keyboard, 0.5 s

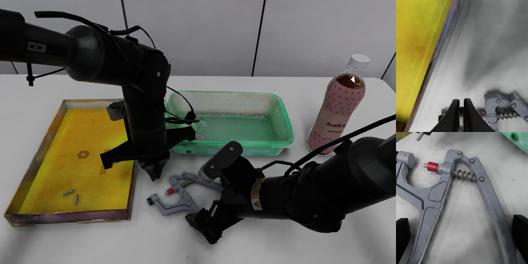R 28 429 275, -54 72 43, 63 1 77, 98. L -79 403 319, -1 100 -2, 89 2 45, 3. Camera 445, 1 68 73, 100 -1 0

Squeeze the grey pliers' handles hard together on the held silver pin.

L> d4 f11 s6 x3
